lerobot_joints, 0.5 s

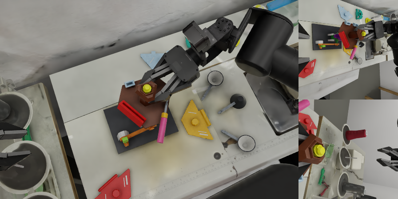R joints -25 -46 34 -111 -32 15 66, 359 -43 225, -19 93 -32, 98 21 4, 33. L joints 43 87 54 -130 51 28 -70, 318 223 334, -6 -71 -70, -100 9 0, 32. Camera 148 47 799, 32 -14 -94, -39 -92 0
{"right_j1.pos": -25.0, "right_j2.pos": -46.0, "right_j3.pos": 34.0, "right_j4.pos": -111.2, "right_j5.pos": -32.2, "right_j6.pos": 14.8, "right_j7.pos": 66.2, "right_grip.pos": 31, "left_j1.pos": 42.5, "left_j2.pos": 87.4, "left_j3.pos": 53.8, "left_j4.pos": -130.0, "left_j5.pos": 50.6, "left_j6.pos": 27.5, "left_j7.pos": -70.3, "left_grip.pos": 30}

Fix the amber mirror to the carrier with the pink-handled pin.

{"right_j1.pos": -24.8, "right_j2.pos": -45.8, "right_j3.pos": 34.3, "right_j4.pos": -110.7, "right_j5.pos": -32.0, "right_j6.pos": 14.4, "right_j7.pos": 66.4, "right_grip.pos": 0, "left_j1.pos": 42.5, "left_j2.pos": 87.4, "left_j3.pos": 53.8, "left_j4.pos": -130.0, "left_j5.pos": 50.6, "left_j6.pos": 27.5, "left_j7.pos": -70.3, "left_grip.pos": 31}
